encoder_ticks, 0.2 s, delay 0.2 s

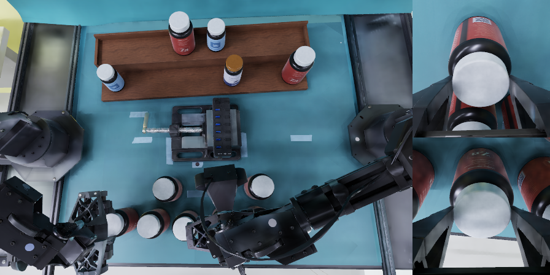R joints 25 30 -18 0 79 107, -202 -21 115, 0 -1 -100, 13 -99 1, 49. L joints -41 -4 30 0 64 134, -203 237 112, 1 1 -100, 100 8 1, 47. Camera -133 4 676, 22 3 -97, -1 -100 -3
2329,2388,1842,2043,2947,3265,49,1580,2000,2386,2047,2777,3568,47

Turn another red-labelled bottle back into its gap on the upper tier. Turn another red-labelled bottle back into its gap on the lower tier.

2329,2381,1823,2042,2974,3259,35,1580,1990,2366,2047,2810,3562,35
